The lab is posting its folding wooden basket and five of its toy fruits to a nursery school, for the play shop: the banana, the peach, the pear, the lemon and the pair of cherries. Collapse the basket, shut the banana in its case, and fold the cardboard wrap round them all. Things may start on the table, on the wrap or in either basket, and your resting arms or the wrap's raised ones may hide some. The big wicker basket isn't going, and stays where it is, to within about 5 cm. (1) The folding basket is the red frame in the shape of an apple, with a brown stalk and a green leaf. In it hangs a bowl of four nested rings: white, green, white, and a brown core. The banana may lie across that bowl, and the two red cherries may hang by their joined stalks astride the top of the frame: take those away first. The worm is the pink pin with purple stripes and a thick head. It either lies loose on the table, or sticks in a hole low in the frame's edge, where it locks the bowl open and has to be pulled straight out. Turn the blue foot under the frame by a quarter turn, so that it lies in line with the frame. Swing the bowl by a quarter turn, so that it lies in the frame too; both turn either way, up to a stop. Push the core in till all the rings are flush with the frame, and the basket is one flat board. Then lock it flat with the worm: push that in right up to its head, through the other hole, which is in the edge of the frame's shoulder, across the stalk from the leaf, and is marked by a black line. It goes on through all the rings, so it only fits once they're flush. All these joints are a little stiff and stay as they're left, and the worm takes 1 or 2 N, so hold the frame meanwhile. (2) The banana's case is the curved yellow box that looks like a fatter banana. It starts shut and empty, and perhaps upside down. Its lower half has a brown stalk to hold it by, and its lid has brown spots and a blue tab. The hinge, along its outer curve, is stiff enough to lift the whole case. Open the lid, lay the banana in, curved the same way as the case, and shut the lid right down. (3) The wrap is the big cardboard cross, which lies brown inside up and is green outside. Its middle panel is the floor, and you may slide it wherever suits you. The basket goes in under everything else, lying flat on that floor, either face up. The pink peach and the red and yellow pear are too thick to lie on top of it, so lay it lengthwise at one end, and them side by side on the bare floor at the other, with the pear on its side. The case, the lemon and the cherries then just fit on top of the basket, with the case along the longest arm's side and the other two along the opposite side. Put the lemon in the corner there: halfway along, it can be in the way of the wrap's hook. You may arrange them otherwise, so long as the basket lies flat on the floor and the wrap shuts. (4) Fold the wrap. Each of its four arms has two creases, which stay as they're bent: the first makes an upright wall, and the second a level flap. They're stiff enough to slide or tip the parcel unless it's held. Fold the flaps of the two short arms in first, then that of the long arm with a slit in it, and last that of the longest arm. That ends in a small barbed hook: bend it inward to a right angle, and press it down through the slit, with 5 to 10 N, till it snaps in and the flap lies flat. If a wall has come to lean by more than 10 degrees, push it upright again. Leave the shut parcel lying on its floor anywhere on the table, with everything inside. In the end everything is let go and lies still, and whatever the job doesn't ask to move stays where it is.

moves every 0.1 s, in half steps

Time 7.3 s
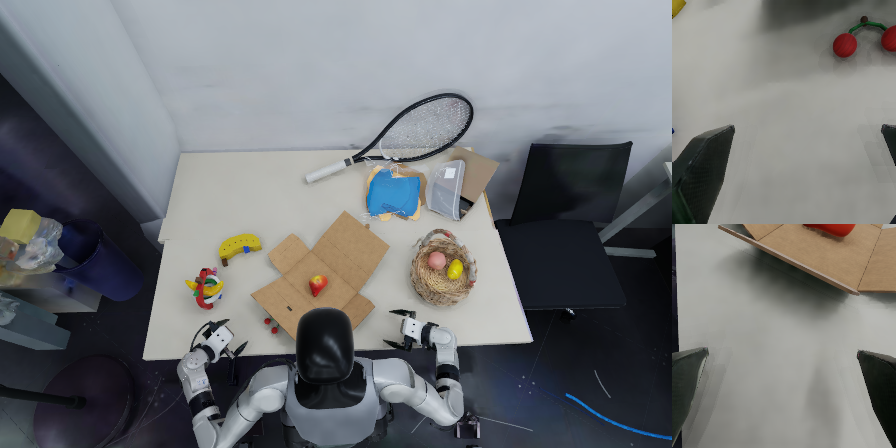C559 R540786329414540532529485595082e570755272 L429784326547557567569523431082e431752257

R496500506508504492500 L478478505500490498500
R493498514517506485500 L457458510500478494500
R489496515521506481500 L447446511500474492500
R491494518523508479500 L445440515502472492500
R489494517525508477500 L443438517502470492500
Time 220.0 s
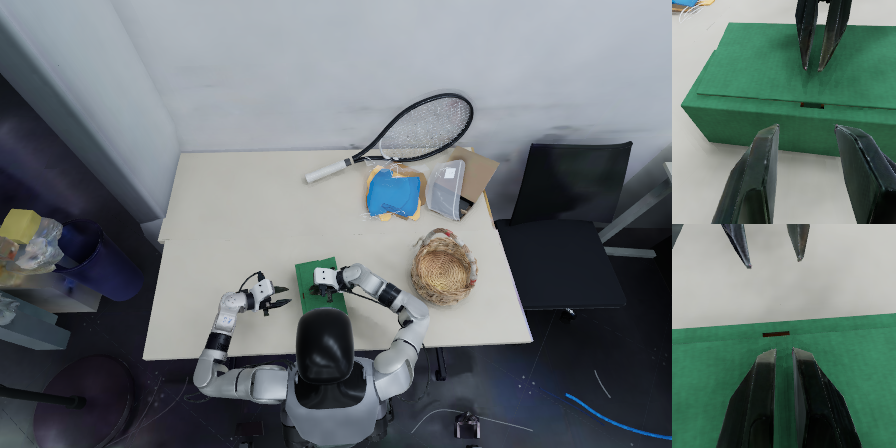C559 R484771353418556493493501600010e555743325 L468770349586541531533501406030e424750289

R566410510502496506523
R570412510502496506517
R544438507504496506509
R512464501504496506500
R494480498504496506500
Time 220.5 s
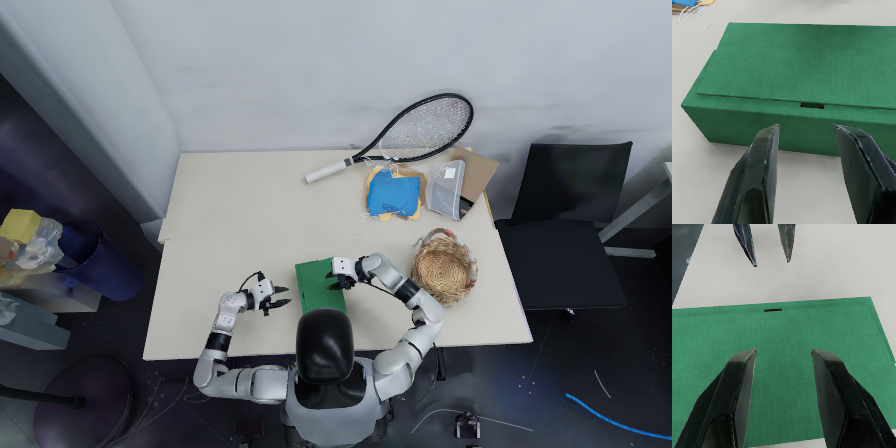C559 R495761354417556492492502600029e562736323 L468770349586541531533501406030e424750289

R494482500
R494484502
R496486502
R498488502
R498492502
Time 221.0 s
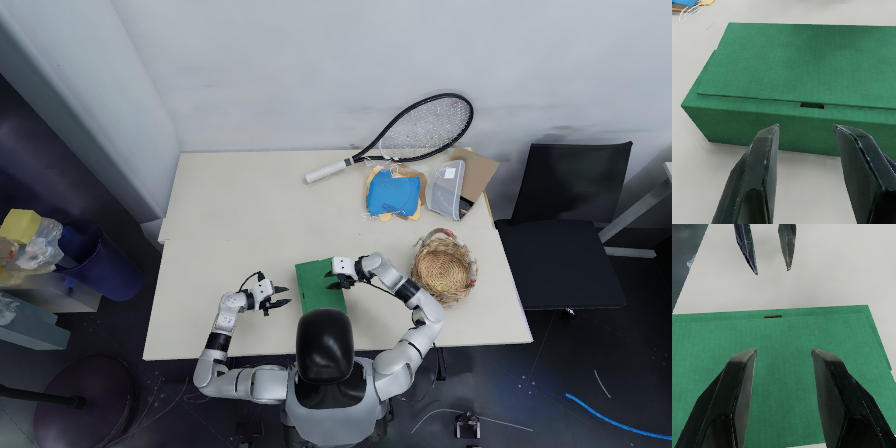C559 R494759354416554492491501600029e562736323 L468770349586541531533501406030e424750289

R500496502
hold
hold
hold
hold
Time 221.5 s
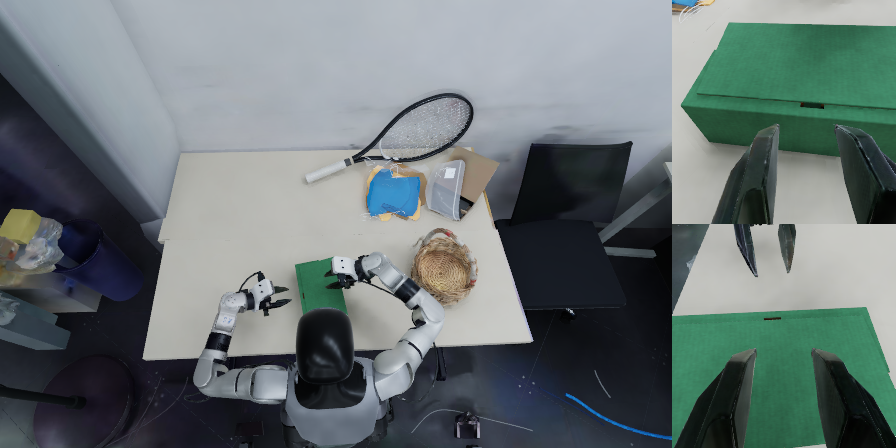C559 R494759354416554492491500600029e562736323 L468770349586541531533501406030e424750289

hold
hold
hold
hold
hold
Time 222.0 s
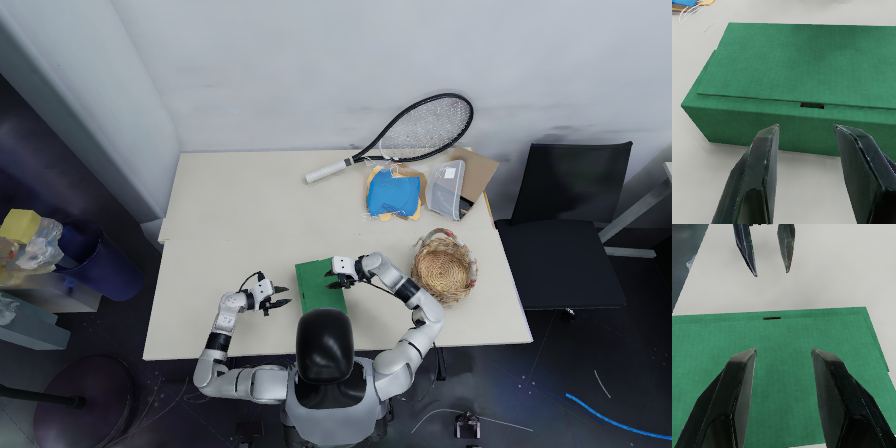C559 R494759355416554492491500600029e562736323 L468770349586541531533501406030e424750289

hold
hold
hold
hold
hold
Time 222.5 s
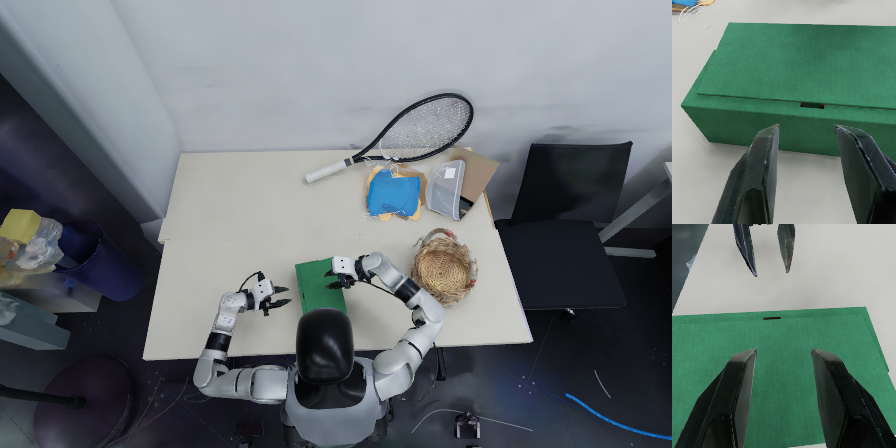C559 R494759355416554492491500600029e562736323 L468770349586541531533501406030e424750289

done
